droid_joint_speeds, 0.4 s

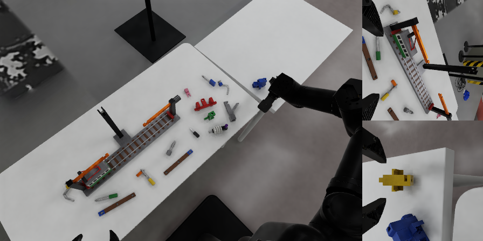R joints 116 -99 -69 -72 25 17 48, 323 -780 65, 3 -60 -80, 100 5 0, 63. L joints 42 61 35 -145 70 46 0, 394 227 270, 67 -49 -56, -59 -80 0, 84. Camera 242 6 1053, 28 -27 -92, -69 -72 0

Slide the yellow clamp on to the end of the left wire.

[0.13, -0.23, 0.07, 0.38, -0.19, -0.09, -0.21, 0.25, 0.00, 0.00, 0.00, 0.00, 0.00, 0.00, 0.00, 0.00]
